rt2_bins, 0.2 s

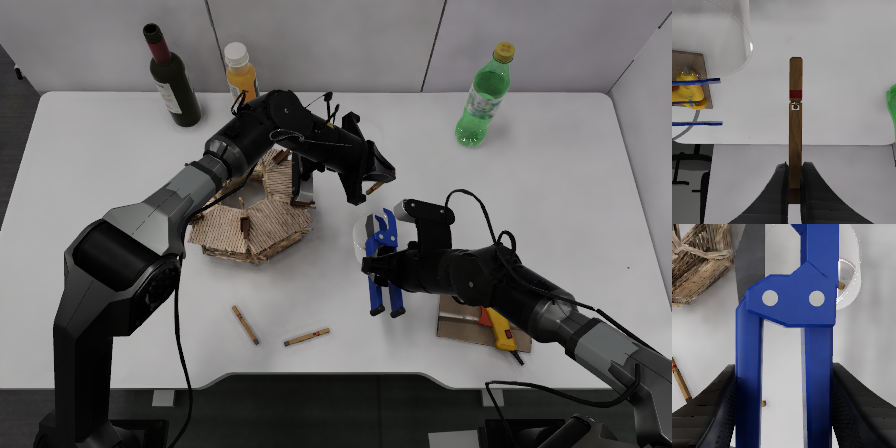R 256 -82 139, 33 45 -83, 5 -89 -46, 46. L 395 -82 179, 4 -73 -69, 100 5 1, 6. Camera -5 -8 859, 42 0 -91, 1 -100 0

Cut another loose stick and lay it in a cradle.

0 128 128 128 128 128 128 137 122 128 126 128 129 128 255
